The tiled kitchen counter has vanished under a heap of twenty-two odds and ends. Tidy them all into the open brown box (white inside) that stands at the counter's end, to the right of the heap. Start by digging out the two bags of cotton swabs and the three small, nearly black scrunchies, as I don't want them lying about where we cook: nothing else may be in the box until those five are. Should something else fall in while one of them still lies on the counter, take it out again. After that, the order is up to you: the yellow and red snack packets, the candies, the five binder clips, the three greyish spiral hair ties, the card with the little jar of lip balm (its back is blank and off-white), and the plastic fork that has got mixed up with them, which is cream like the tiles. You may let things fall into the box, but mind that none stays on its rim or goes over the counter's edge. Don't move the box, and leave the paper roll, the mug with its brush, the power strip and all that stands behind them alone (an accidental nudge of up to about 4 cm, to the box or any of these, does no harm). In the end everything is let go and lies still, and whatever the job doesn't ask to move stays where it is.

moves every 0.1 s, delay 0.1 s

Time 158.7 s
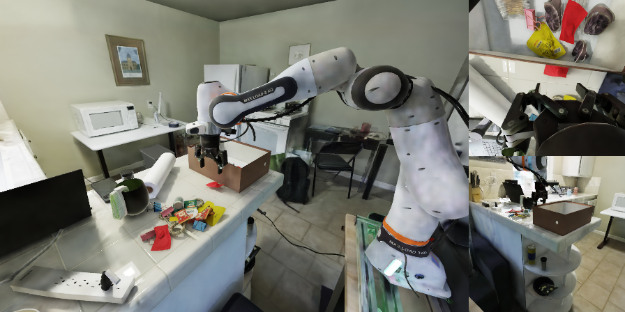C525 R478598419500600501584501446088e592510383

R502500499
R502499499
hold
hold
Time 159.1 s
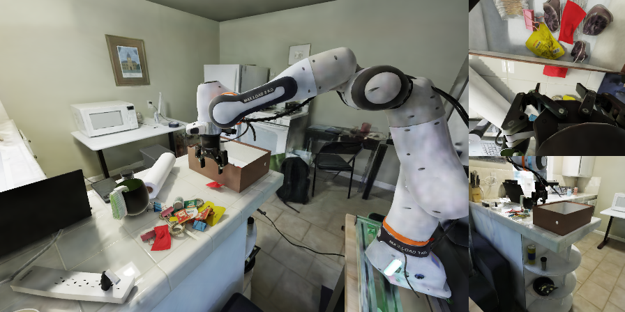C525 R479598419501600501584500446088e592510383

hold
hold
R503505502506503497500
R506510504511505493500
R507514505515507490500
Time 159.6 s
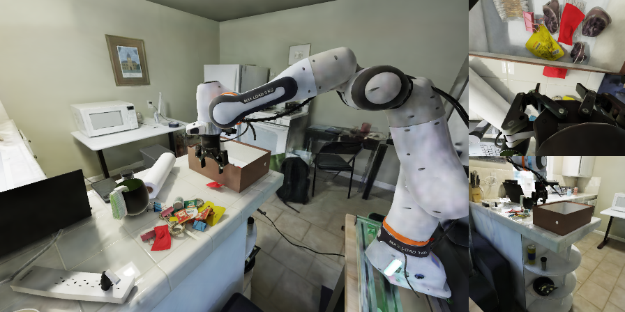C525 R480598420503600504584500445088e592510383

R506517504517508488500
R506525507514507490500
R505531511511506493500
R505538515507504496500
